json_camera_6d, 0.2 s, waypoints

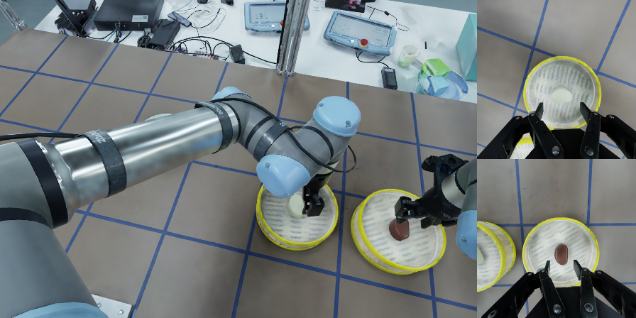R 430 154 689, -1 50 87, 97 20 -11, 56. L 166 100 721, 0 56 83, -12 -82 55, 80. Camera 785, 1 -50 -87
{"right": {"position": [0.430, 0.154, 0.689], "rotation": [0.222, -0.844, 0.489, 0.975, 0.196, -0.105], "gripper": 0.056}, "left": {"position": [0.166, 0.100, 0.721], "rotation": [-0.992, 0.105, -0.065, -0.124, -0.823, 0.554], "gripper": 0.080}}

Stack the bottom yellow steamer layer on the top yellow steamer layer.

{"right": {"position": [0.430, 0.154, 0.689], "rotation": [0.222, -0.843, 0.489, 0.975, 0.196, -0.105], "gripper": 0.056}, "left": {"position": [0.165, 0.099, 0.720], "rotation": [-0.992, 0.106, -0.065, -0.124, -0.823, 0.554], "gripper": 0.080}}
